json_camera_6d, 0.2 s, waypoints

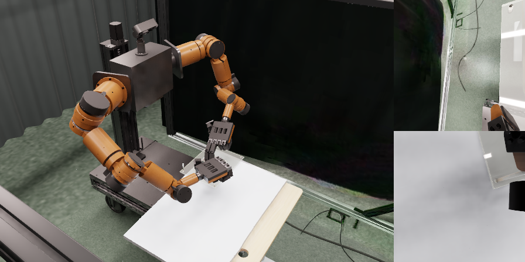R 107 252 1923, 7 66 74, -100 2 8, 0, tips -92 -87 134, -86 -93 124, -43 -76 100, -37 -90 42, -19 -109 34. L 130 104 2181, 16 53 83, 25 80 -55, 151, tips -95 46 167, -184 204 104, -161 229 100, -37 91 43, -18 109 35. Camera 1351, 0 -83 -56
{"right": {"position": [0.107, 0.252, 1.923], "rotation": [-0.042, 0.747, -0.663, -0.997, 0.016, 0.081], "gripper": 0.000, "thumb": [-0.092, -0.087, 0.134], "index": [-0.086, -0.093, 0.124], "middle": [-0.043, -0.076, 0.100], "ring": [-0.037, -0.090, 0.042], "little": [-0.019, -0.109, 0.034]}, "left": {"position": [0.130, 0.104, 2.181], "rotation": [0.954, -0.300, 0.006, 0.253, 0.795, -0.551], "gripper": 0.151, "thumb": [-0.095, 0.046, 0.167], "index": [-0.184, 0.204, 0.104], "middle": [-0.161, 0.229, 0.100], "ring": [-0.037, 0.091, 0.043], "little": [-0.018, 0.109, 0.035]}}

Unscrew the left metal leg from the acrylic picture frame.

{"right": {"position": [0.107, 0.251, 1.923], "rotation": [-0.042, 0.747, -0.664, -0.997, 0.016, 0.081], "gripper": 0.020, "thumb": [-0.094, -0.083, 0.139], "index": [-0.091, -0.104, 0.135], "middle": [-0.055, -0.104, 0.132], "ring": [-0.037, -0.090, 0.043], "little": [-0.019, -0.110, 0.034]}, "left": {"position": [0.130, 0.104, 2.181], "rotation": [0.954, -0.300, 0.006, 0.254, 0.795, -0.551], "gripper": 0.151, "thumb": [-0.094, 0.046, 0.167], "index": [-0.184, 0.204, 0.104], "middle": [-0.160, 0.228, 0.100], "ring": [-0.037, 0.091, 0.043], "little": [-0.018, 0.109, 0.035]}}
